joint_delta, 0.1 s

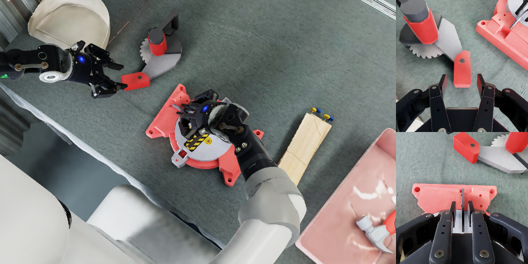R joints -65 -4 109 -49 34 -32 6, 426 58 62, 3 65 -76, 100 3 6, 21. L joints -30 53 -66 -86 -35 -9 -19, 414 247 57, 49 -46 -74, -69 -73 0, 53. Camera 138 -179 1102, 24 16 -96, 56 -83 0

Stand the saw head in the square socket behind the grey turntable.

R500500500500500500500501 L493469494538491492507499
